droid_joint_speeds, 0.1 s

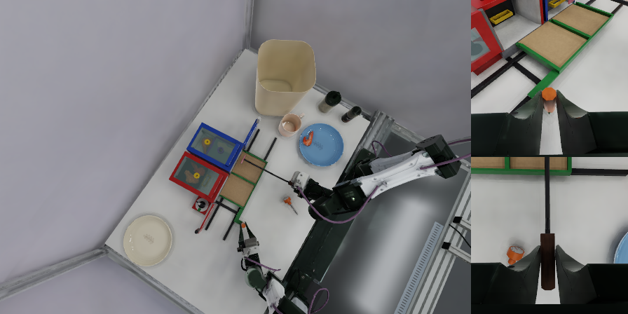R joints 61 84 50 -27 39 43, 231 -74 97, 75 2 -66, 9 -99 6, 18. L joints -6 102 11 81 38 6, 319 172 63, 71 -68 -14, -69 -72 0, 16. Camera 405 95 986, 10 -15 -98, -84 -54 0

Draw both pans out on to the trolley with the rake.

[-0.10, 0.04, 0.04, 0.02, -0.02, -0.03, 1.00, 0.00, 0.00, 0.00, 0.00, 0.00, 0.00, 0.89]
